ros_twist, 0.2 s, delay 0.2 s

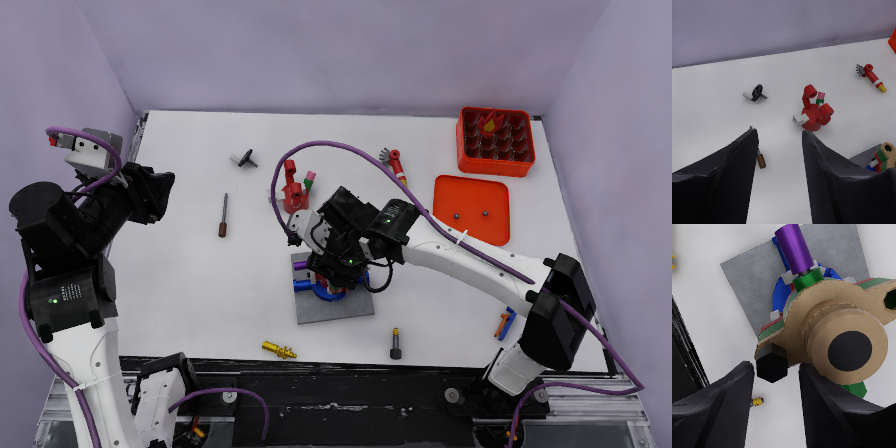R 201 7 161, 14 46 -88, 96 -27 1, 32. L 258 286 401, 95 -30 -12, -29 -95 9, 32. Camera -166 15 965, 51 0 -86, 0 -100 0

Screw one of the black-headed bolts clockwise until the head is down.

right_twist: {linear: {x: -0.001, y: 0.002, z: 0.000}, angular: {x: 0.00, y: 0.00, z: 0.00}}
right_gripper: {position: 0.031}
left_twist: {linear: {x: 0.000, y: 0.000, z: 0.000}, angular: {x: 0.00, y: 0.00, z: 0.00}}
left_gripper: {position: 0.031}
